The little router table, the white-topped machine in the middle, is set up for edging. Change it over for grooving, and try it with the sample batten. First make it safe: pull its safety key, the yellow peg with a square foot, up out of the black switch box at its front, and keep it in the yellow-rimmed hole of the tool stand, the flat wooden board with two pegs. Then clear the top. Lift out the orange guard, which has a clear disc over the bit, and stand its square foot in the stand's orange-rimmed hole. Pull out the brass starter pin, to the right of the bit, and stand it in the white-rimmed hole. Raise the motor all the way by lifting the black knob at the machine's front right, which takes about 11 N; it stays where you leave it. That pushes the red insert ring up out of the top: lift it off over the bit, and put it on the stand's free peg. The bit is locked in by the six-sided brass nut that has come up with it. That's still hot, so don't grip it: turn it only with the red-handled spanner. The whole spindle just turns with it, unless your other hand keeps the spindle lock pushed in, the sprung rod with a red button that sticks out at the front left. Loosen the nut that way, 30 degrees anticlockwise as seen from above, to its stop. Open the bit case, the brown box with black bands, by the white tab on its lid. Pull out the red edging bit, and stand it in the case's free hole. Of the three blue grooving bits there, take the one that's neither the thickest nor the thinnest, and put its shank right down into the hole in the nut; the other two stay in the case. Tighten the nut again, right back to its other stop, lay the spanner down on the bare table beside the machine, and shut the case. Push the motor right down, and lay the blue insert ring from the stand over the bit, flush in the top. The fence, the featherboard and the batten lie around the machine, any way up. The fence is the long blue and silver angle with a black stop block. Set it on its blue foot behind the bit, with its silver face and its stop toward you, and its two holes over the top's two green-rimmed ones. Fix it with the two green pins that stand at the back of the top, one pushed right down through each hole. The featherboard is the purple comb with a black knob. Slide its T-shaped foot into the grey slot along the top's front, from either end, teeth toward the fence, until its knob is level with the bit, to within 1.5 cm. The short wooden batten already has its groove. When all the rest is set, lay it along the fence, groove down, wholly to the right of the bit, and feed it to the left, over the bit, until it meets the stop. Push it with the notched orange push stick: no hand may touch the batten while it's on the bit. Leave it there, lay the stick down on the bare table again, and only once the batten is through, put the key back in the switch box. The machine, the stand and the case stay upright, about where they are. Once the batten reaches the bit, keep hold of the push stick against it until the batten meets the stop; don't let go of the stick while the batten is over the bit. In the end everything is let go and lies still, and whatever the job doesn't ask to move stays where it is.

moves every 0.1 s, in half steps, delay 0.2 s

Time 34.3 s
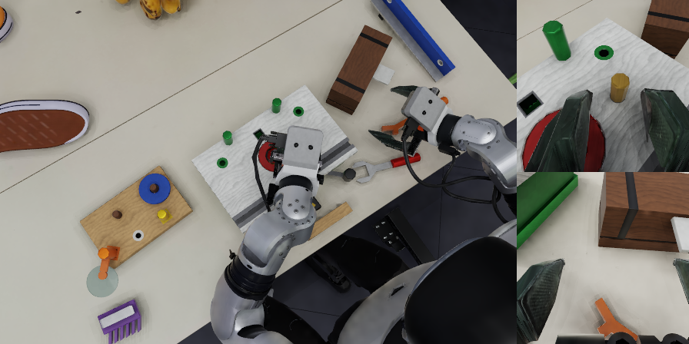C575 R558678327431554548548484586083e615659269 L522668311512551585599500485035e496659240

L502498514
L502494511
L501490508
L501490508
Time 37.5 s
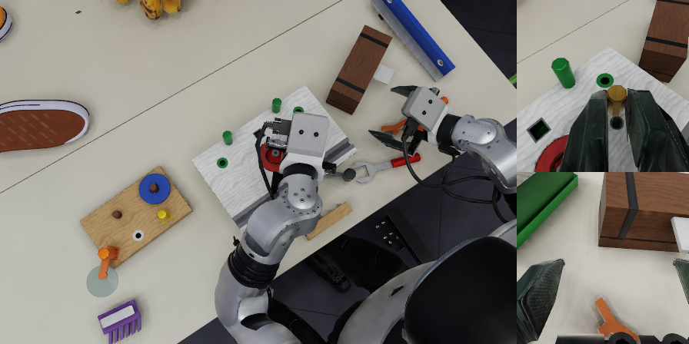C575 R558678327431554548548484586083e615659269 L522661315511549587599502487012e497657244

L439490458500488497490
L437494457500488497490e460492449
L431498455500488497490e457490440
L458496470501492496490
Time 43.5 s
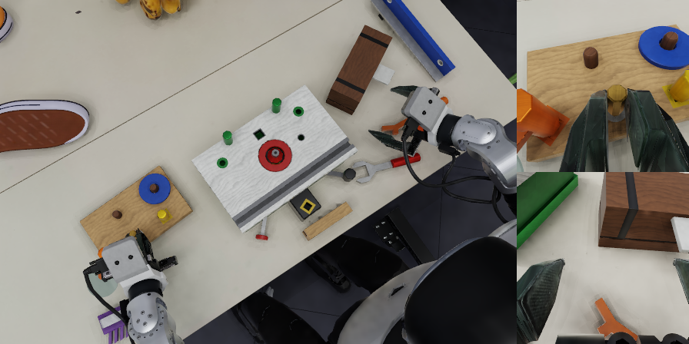C575 R558678327431554548548484586083e615659269 L451682273465549580591499540012e491656199

L502506501
L502506501
L502504501
hold
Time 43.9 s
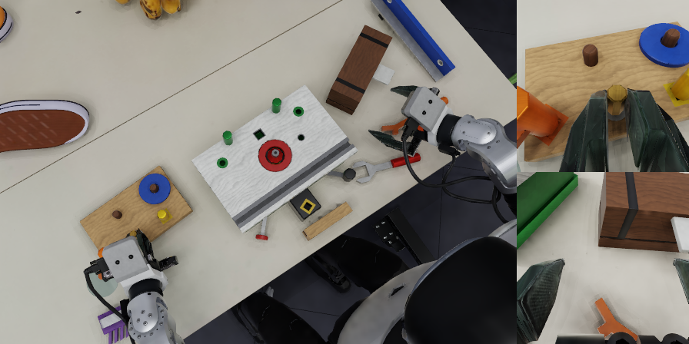C575 R558678327431554548548484586083e615659269 L451683273465550580591499540012e491656199

L500506500
L500508500
L500506500
L500506500
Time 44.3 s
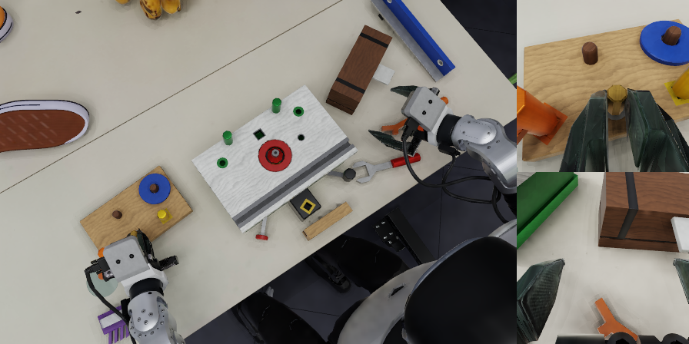C575 R558678327431554548548484586083e615659269 L451684273465550579591499540012e491656199

L500506500
L501506498
L501506498498502499520
L501506498498502499520
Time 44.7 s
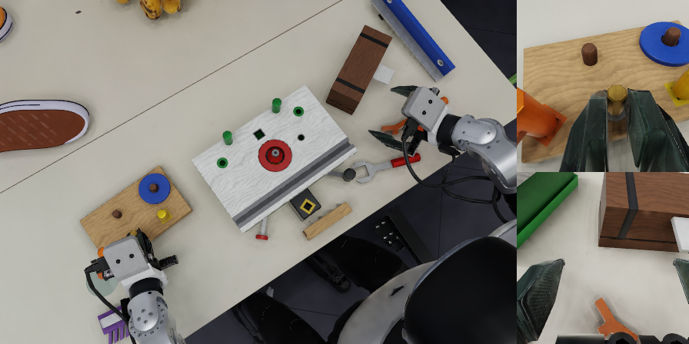C575 R558678327431554548548484586083e615659269 L451684274465549580592499540012e491656199

L501504498498502499515
L500494503
L500494503
L499494502
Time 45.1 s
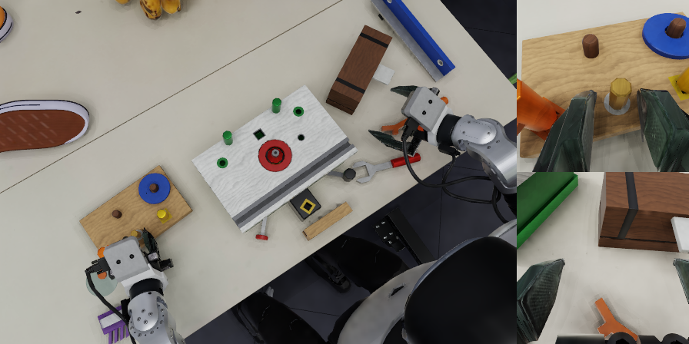C575 R558678327431554548548484586083e615659269 L451685273466551579591499540030e491657199

L499494502
L499494502
L499496502
hold
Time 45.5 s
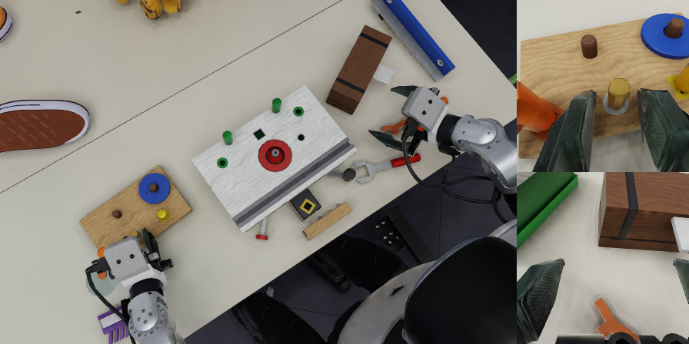C575 R558678327431554548548484586083e615659269 L451685273466551579592499540030e491656199

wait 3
R494500478500492507460 L506482485
R490500456497484515460 L512464469
R481496434498476523467 L519450457
R478488428500472527486 L522448456
R475486422501470530495 L513460475
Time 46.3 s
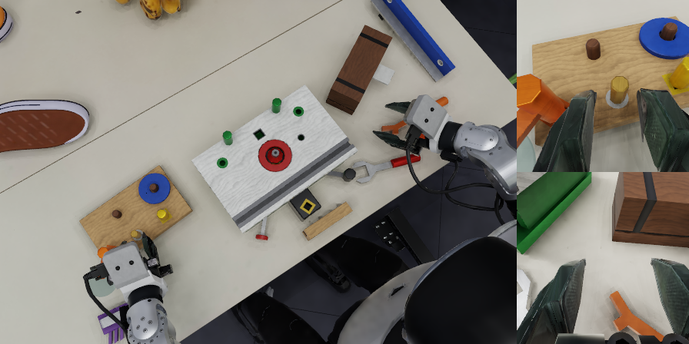C575 R558680322427552544545488589045e616659265 L452681270466551579592501539030e492654196

R474488420501468530500 L507480490
R475492418501468530500 L502498497
R477494419499470529500 L501504496
R484498444499478519500 L499506494
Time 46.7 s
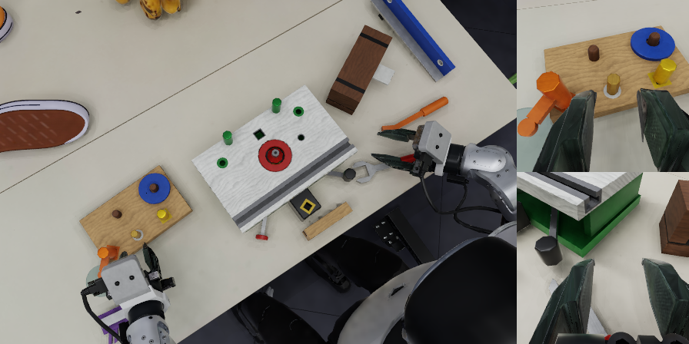C575 R554678309412538530531496595036e617659255 L454675266466550580592500539030e493651191

R474506461499484514500 L499506494
R467514471497488510500 L499506494
R473516476497490508500 L500506497
R476516485498494503500
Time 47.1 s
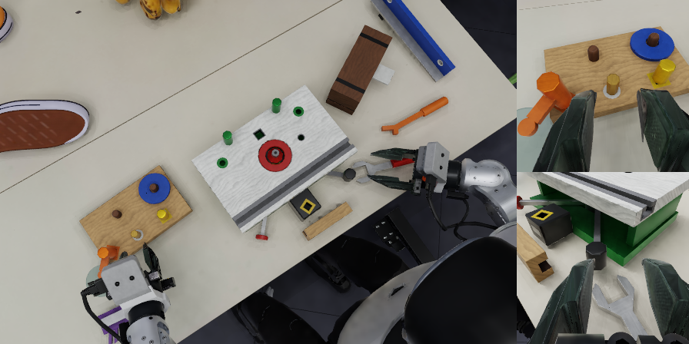C575 R551678301406527520520498598036e616660251 L454675266466550580592500539030e493651191

R475516494
R474516496
R484514495
R486514495
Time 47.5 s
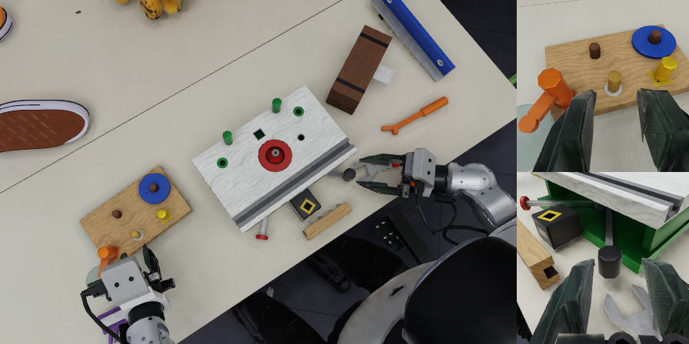C575 R547680299405525516517499599036e613662251 L454675265466550579592500540030e493651191

R486512495
R484512495
R484512495
R482510497
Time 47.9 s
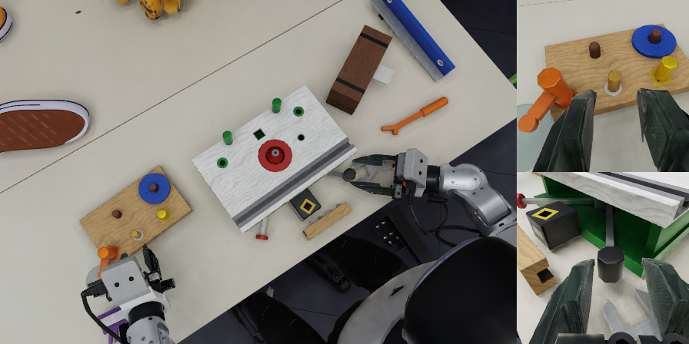C575 R545682299405525516517499599036e612664252 L454675265466550579592500540030e493651191

R486508495
R492506494
R495504494
R495502494
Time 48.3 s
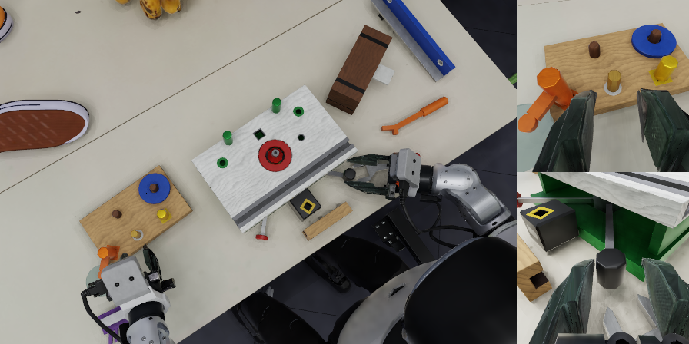C575 R543684300405525516517499599036e611665253 L454675265466550579592500540030e493651191

R495502494
R495502494
R496500495
hold
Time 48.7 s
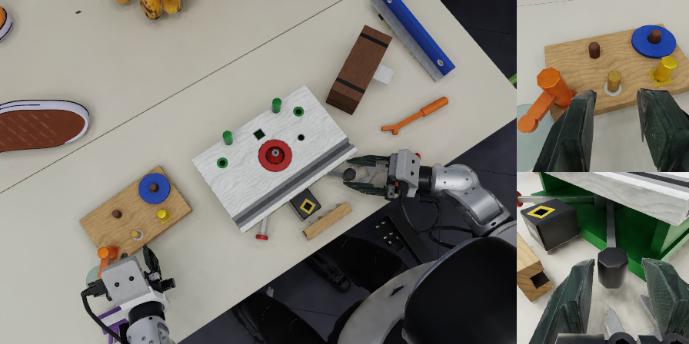C575 R542684299405525516517500599036e611665253 L454675265466550579592500540030e493651191

hold
hold
hold
R500500497
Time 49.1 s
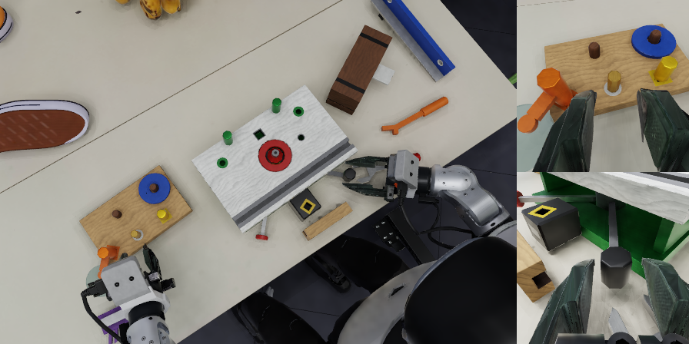C575 R542684299405525516516500599036e611665253 L454675266466550579592500540030e493651191

R500500497
R500500497500498500464
R498498499500498500464
R501500498500500500478
R503502500501500498481
R500500500501500498481
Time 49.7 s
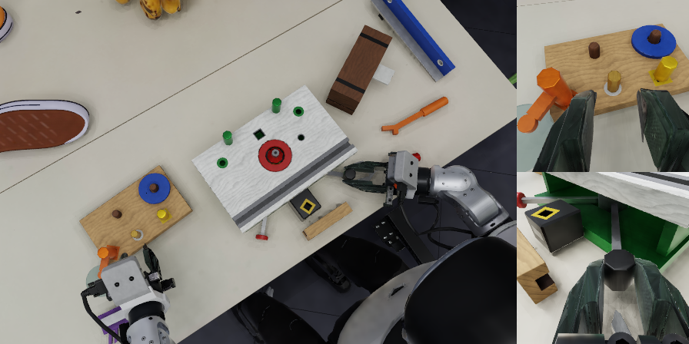C575 R542684298404525515516500599020e610665253 L454675266466550579592500540030e493651191

R499498502500500500481
hold
hold
R500490500
R500478500
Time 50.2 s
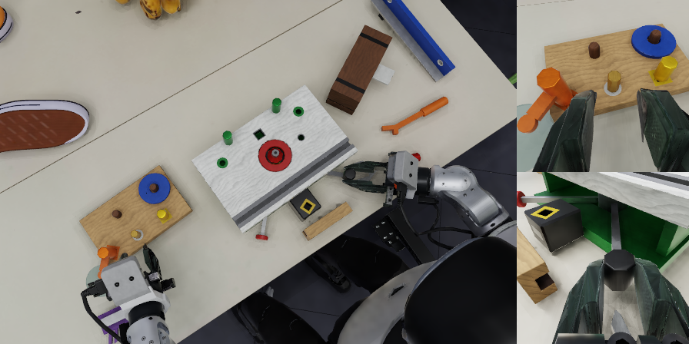C575 R542684298405526515516500599020e611665253 L454675266466550579592500540030e493651191

R499468502
R498456503
R496450505504500508490
R496448505504500508490
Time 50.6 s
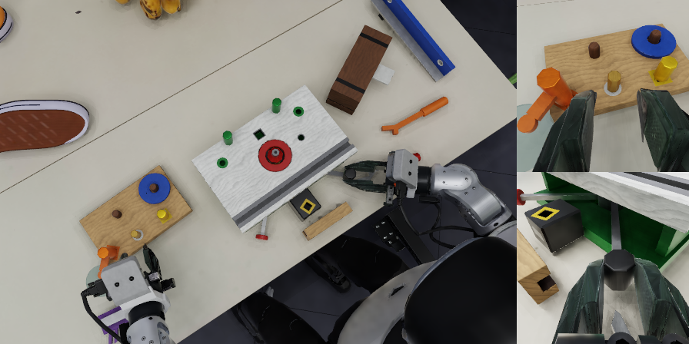C575 R542683298405529515516501599020e611664254 L454675266466550579592500540030e493651191

R496448505504500508490
R496448505503500507490
R496450505503500507490
R496450505504500505490
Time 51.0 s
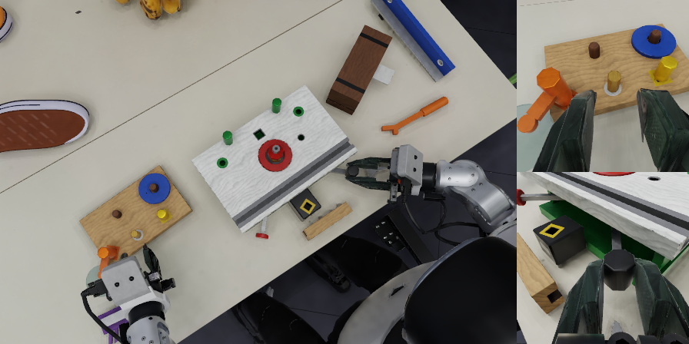C575 R542677298405529515516502599020e613663255 L454675266466550579592500540030e493651191

R498460506505500506490
R496470505506500509490
R496470505507500510490
R496472505509500511490
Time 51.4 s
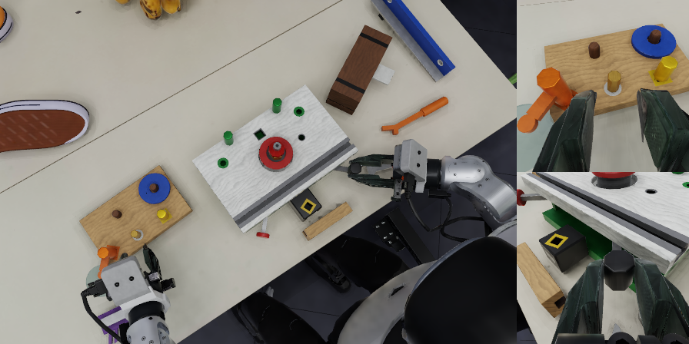C575 R542674298406531514516503599021e614663256 L454675266466550579592500540030e493651191

R495472504509500511490
R494472505509500511490
R494472505510500510490
R494472505510500510490
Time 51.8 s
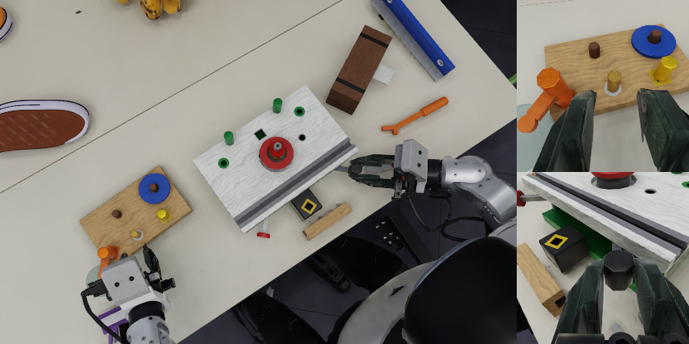C575 R542674298406531514516504599021e614662256 L454675266466550579592500540030e493651191

R494472505510500510490
R494472505510498510490
R494472505510500510490
R494472505510500510490
R494472505510500510490
R495478504510498510490 L519494511500506500540
R496486502509498511490 L538488523499514502540
R499490502509498511490 L563482536497522500528
R499494504509498509490 L572480540496526499509
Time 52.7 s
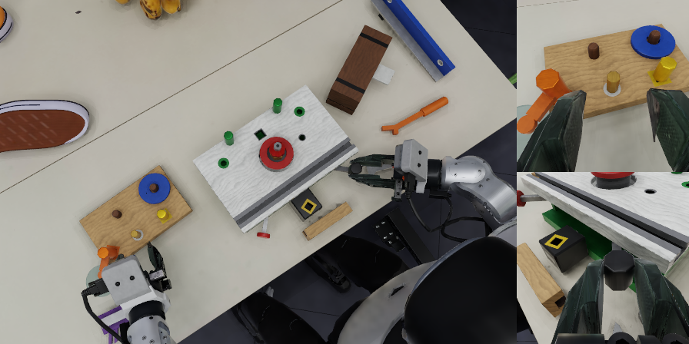C575 R542674298406531514516504599021e614663256 L455675266467550580592500538053e492651192

R499498502506498505490 L571482539494526498500
R499498502505500504490 L572484537494526498500
L575486537494528498500
L574488534494528498500
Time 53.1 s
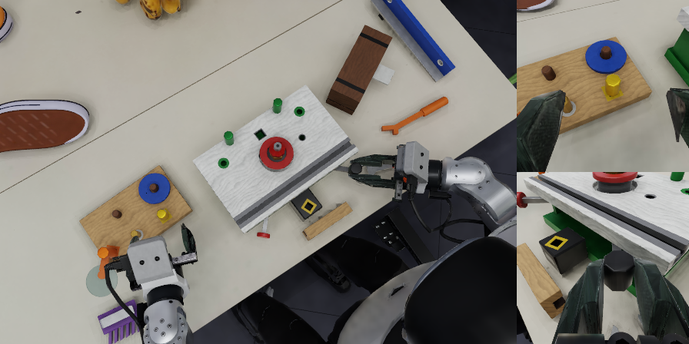C575 R542674298405527514515501599020e614663255 L466670273478551583597501525071e490650194

L571486534493526500500
L576488535491528499500
L573490533491526499500
R499498502500500503514 L573492533490526497500
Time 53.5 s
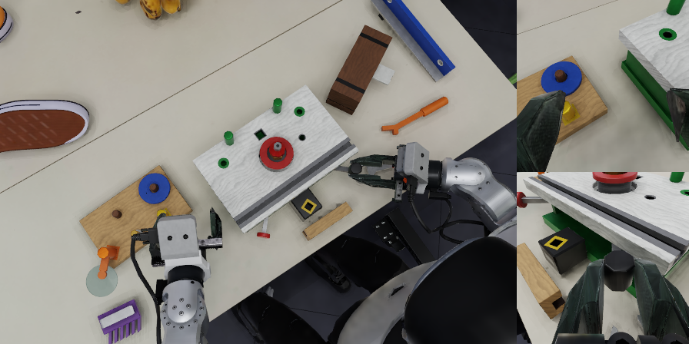C575 R542674298405527515515500599020e613663254 L478666281491552585600502509071e486649200

R499498502500500503509 L577492534491526496500
R499498502500500500506e506494505 L574496531491526496500
Re508494506 L571496532490526497500
L571492534490526497500
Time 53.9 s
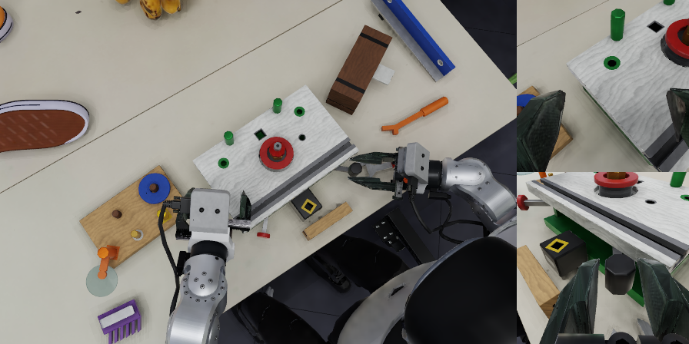C575 R542673298404525514515500599029e613663254 L491662288505554584600502493071e482648211

L571494532490526497500
R516492499 L561500525490522497500
R527484497 L549500521491518499500
R530478497 L539498518493516500500
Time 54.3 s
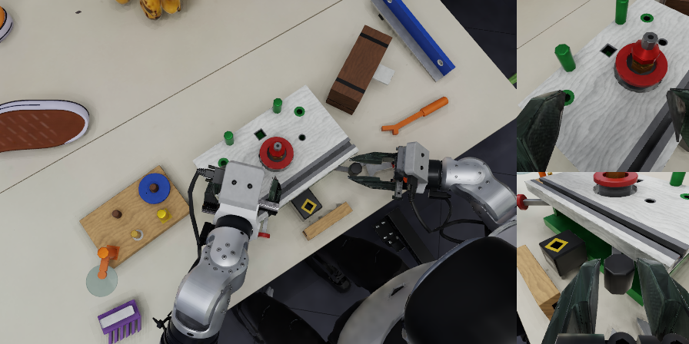C575 R542673298404525514515500599027e614662255 L503659294518556581597502477071e481647222

R519480494 L526500512494510498500
R516482495 L514502505496504499500e496486505
R518484496 L507502500e495486496
R518484496 L504500501
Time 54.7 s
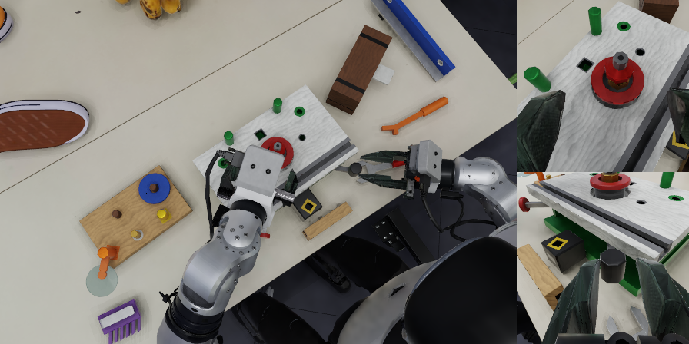C575 R547671299405525516517500599027e616660253 L509658297524559577595501469071e481645229

R516486495 L505498504
R516486495e517478497 L503496502
R516488495e518478498 L500496503
R515486496
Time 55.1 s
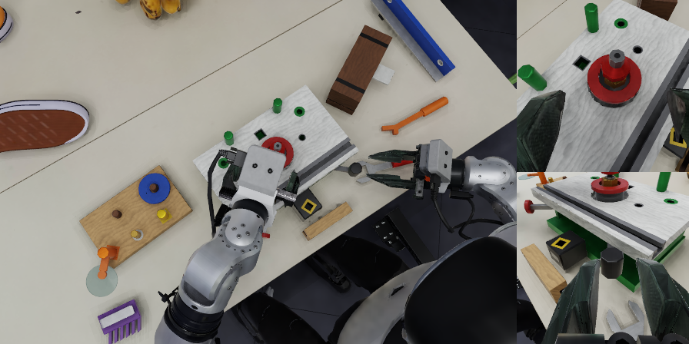C575 R549669298405525516517500599027e618658252 L509659297525560576595500469071e481644228

R510488500
R506494499
R502496497
R502498497
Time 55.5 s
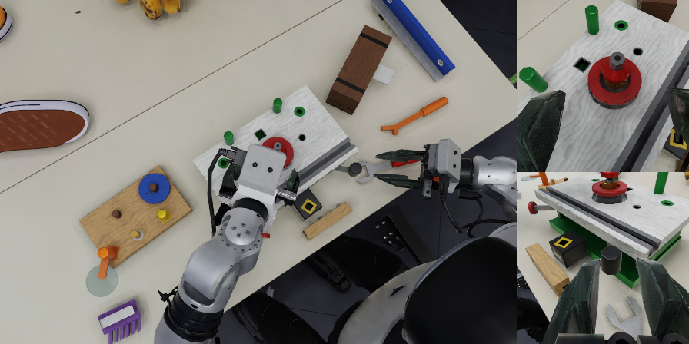C575 R551667298405525516517500599027e620655251 L509658297525560576595500469071e481643229

R502498497
hold
hold
hold
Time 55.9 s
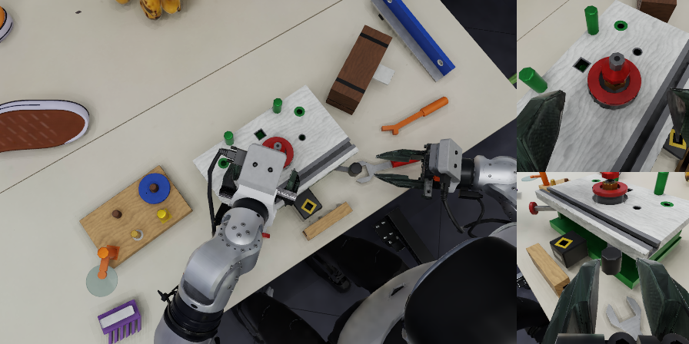C575 R552667298404525516516500599027e620655251 L509658297525560576595500469071e481643229

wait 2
L505518511
L509530521
L508536526
L503534520
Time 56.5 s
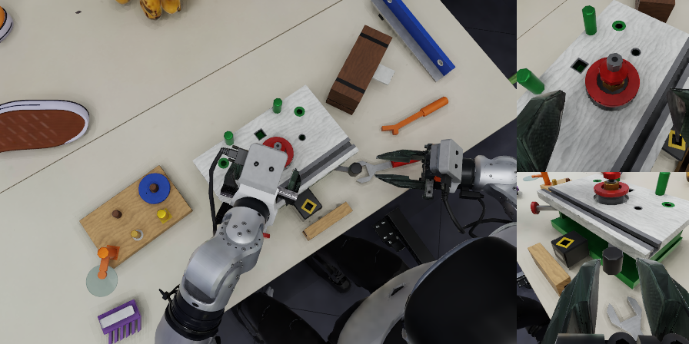C575 R552667298404525515516500599027e620655251 L510659298526559576595500468071e481644229

L503528517
L502524514
L503520512
L505518511
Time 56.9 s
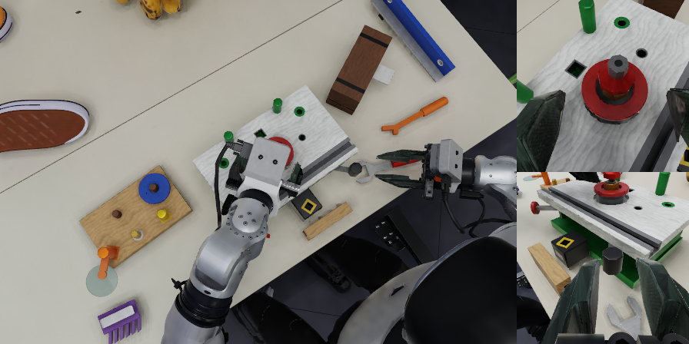C575 R552667298404525515516500599027e620655251 L511664302525559576595500469071e483647231

L506518509
L506518509
L504516508500498500500
L504510505
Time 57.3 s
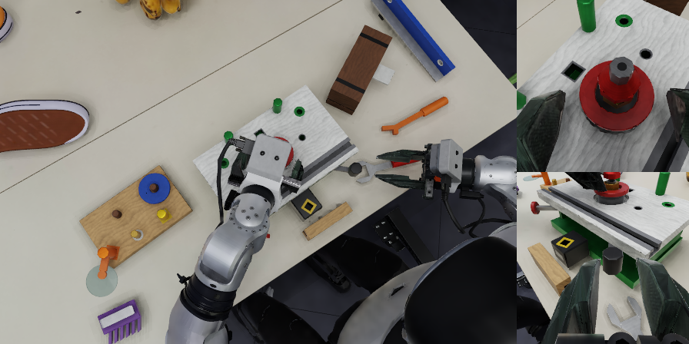C575 R552667298404525515516500599027e620655251 L512667304525560576595500469071e484648232

L502506501
hold
hold
hold
